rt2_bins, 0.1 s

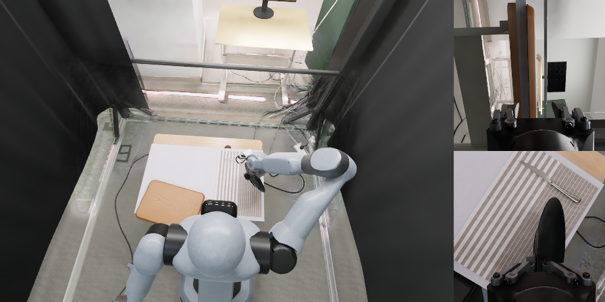R 415 -146 215, 15 -1 -99, 54 -84 8, 7. L 131 363 11, 98 -21 0, 0 0 100, 56. Camera -84 -15 1417, 48 1 -88, 7 -100 3

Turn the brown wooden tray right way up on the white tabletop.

0 128 128 127 121 125 140 255 128 128 128 128 128 128 95
